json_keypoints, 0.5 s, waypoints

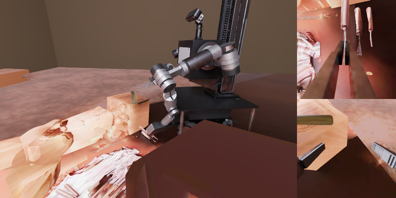R 317 -399 294, 79 0 -62, 0 -100 0, 92. L 322 129 97, 36 -52 -78, -88 -48 -9, 4. Camera 436 1045 702, -10 -93 -34, -99 10 0
{"right": {"points": [222.1, -399.1, 368.0, 316.8, -343.2, 294.3, 316.4, -455.2, 293.9]}, "left": {"points": [278.7, 190.8, 190.6, 311.2, 123.2, 96.1, 332.1, 134.6, 98.2]}}

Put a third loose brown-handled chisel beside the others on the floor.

{"right": {"points": [222.1, -399.0, 368.0, 316.8, -343.1, 294.3, 316.4, -455.1, 293.8]}, "left": {"points": [281.5, 188.2, 156.4, 315.9, 121.3, 62.3, 333.4, 130.8, 64.2]}}
